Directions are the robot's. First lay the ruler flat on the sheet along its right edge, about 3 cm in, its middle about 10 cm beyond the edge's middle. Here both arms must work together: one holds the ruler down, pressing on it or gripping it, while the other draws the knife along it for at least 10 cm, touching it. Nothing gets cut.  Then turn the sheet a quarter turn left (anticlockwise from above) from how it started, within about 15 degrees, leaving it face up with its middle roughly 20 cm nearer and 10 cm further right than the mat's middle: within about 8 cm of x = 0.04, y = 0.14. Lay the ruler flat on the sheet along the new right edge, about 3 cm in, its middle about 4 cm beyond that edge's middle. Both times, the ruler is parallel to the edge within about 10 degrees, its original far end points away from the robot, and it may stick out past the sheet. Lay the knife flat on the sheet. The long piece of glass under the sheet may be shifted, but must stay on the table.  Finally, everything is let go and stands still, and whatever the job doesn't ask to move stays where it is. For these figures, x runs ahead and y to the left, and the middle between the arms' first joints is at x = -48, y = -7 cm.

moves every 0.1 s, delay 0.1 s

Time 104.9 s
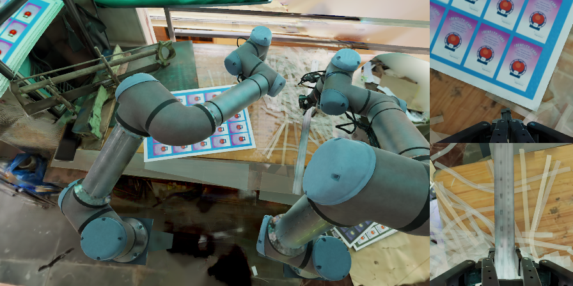C568 R601718368500600499404500528030 L544736413499600499450500587000

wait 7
L500503499
L501505499
L501508499
L501510499
L500510499
L500509499
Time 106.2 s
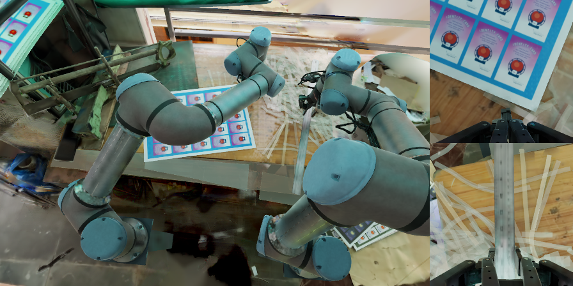C568 R601718368500600499404500528030 L544738413499600500450500587000

L498507499
L497504499
L492503499
L488502499
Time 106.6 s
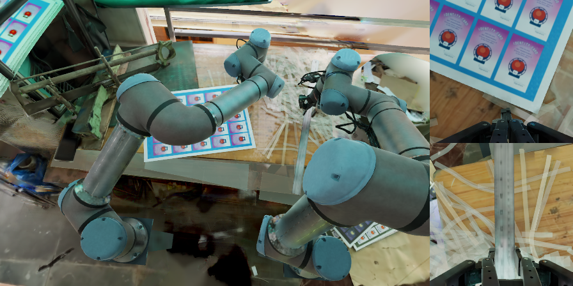C568 R601718368500600499404500528030 L543740413499600500450500587000

L483500503
L479497506
L476497509
L475497510
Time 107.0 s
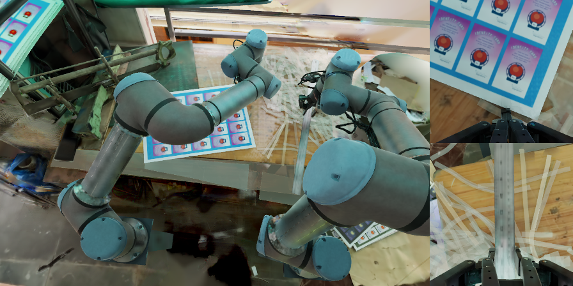C568 R601718368500600499404500528030 L540740413499600499450500587000

L474497511
L474497511
L473497511
L473497511
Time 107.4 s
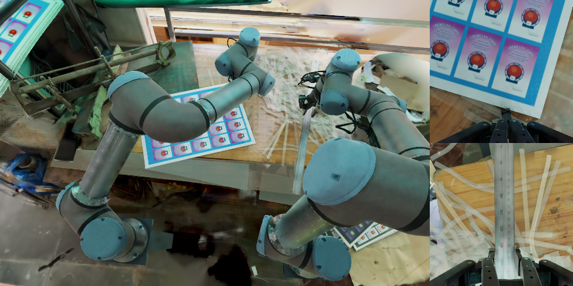C568 R601718368500600499404500528030 L534740416499600499450500587000

L473497510
L472497510
L472497509
L472497509
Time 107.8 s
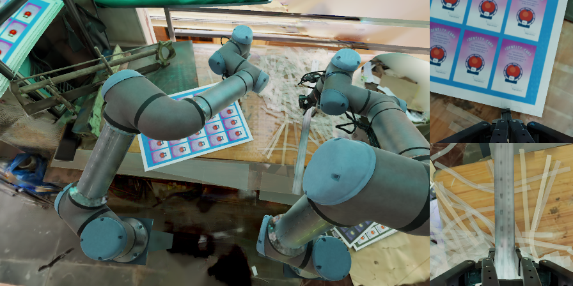C568 R601718368500600499404500528030 L526740418499600499450500587000

L472497509
L472497509
L472497508
L472497508
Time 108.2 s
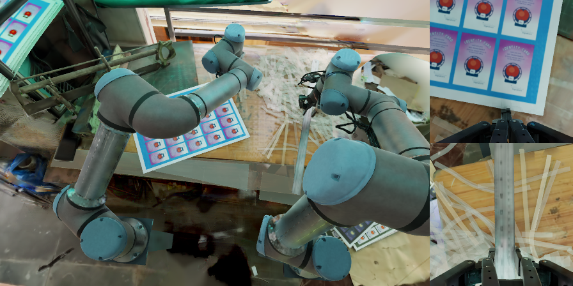C568 R601718368500600499404500528030 L520740420499600499450500587000

L472497507
L472497507
L472497507
L471497507
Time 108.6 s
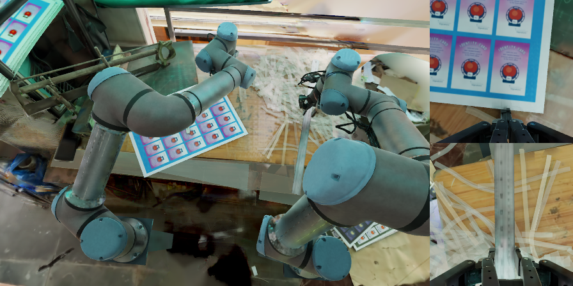C568 R601718368500600499404500528030 L513740422499600499450500587000

L472497506
L473497506
L477497504
L482497503
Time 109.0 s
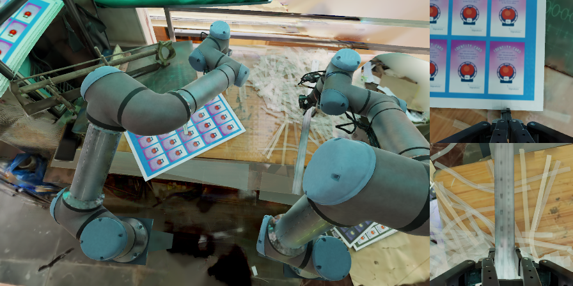C568 R601718368500600499404500528030 L506740423499600499450500587000

L488497502
L493497501
L496497501
L498497500
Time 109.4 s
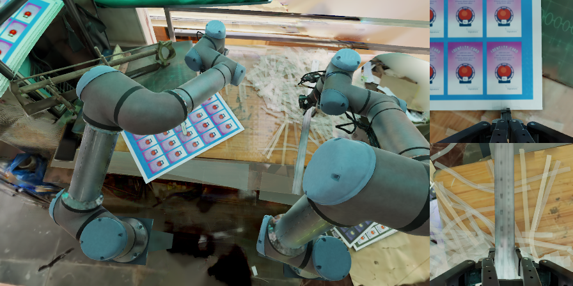C568 R601718368500600499404500528030 L503740424499600499450500587000

L499497500
L500498500
hold
hold
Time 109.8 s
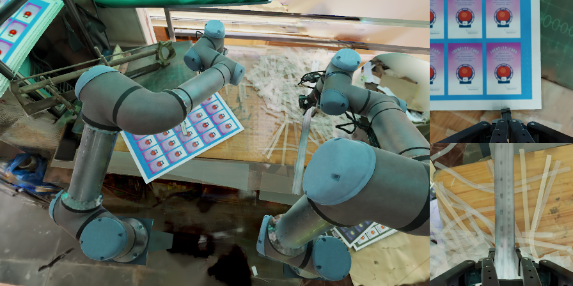C568 R601718368500600499404500528030 L503740424499600499450500587000

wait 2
L502496500
L503491501
L505479499
L508468497
L512468478500490500500
L516472459500479500500
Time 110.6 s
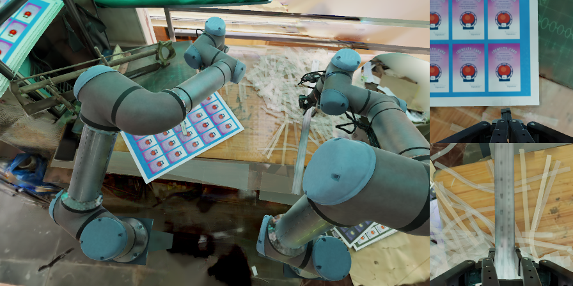C568 R601718368500600499404500528030 L504736424499600499450500586000

L520481436500469500500
L521490418500461500500
L523495406501456500500
L524498400501454500500
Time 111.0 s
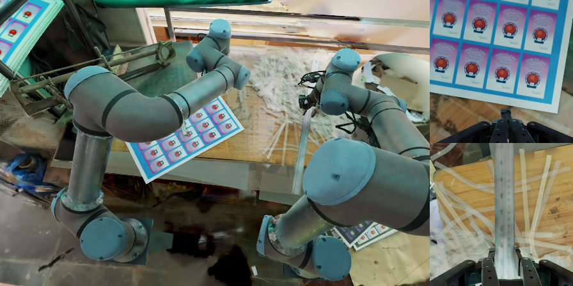C568 R601718368500600499404500528030 L508730411499600500432500573000

L524500396500453500500
L524500395500452500500
L524501394500452500500
L524501394500452500500
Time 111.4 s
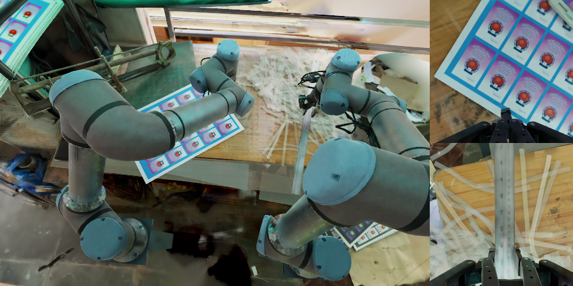C568 R601718368500600499404500528030 L516729384499600500407499537000

L523502397500452500500
L522503399500452500500
L518507415500460500500
L515512430500469500500
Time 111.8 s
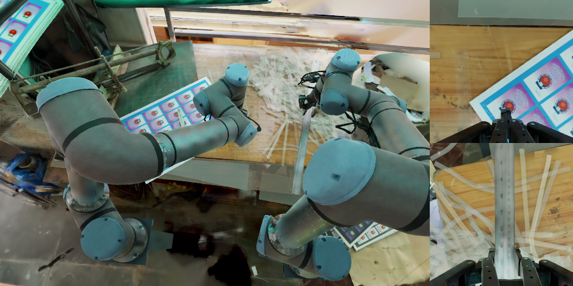C568 R601718368500600499404500528030 L521730362499600500400499503000

L510516453500480500500
L506520471500488500500
L503518484500494500500
L502515492
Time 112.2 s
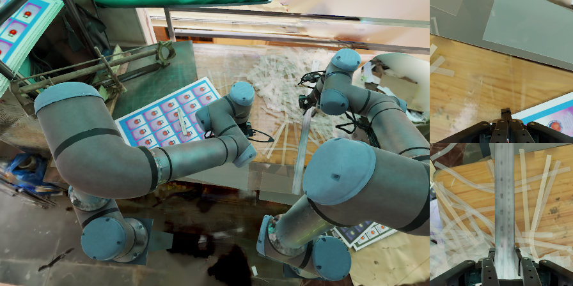C568 R601718368500600499404500528030 L525733349500600500402500482000

L500512496
L500509498
L500506498
L500504499
